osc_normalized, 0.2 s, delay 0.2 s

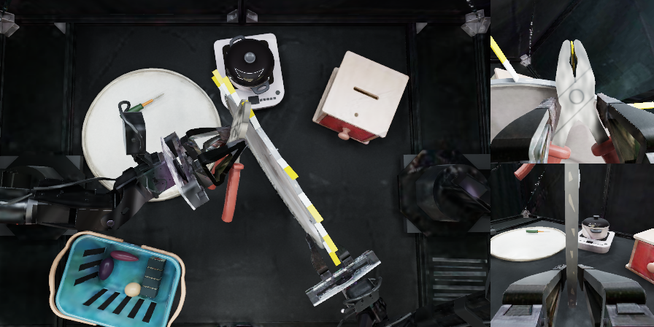R -85 -140 149, 84 52 -15, 53 -85 2, 10. L 80 18 338, 51 -86 3, -60 -34 72, 34. Camera -2 8 857, 9 -2 -100, -1 -100 1

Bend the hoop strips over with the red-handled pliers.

[0.000, 0.000, 0.000, 0.000, 0.000, 0.000, 1.00, -0.006, -0.007, -0.001, 0.119, -0.192, 0.001, 1.00]
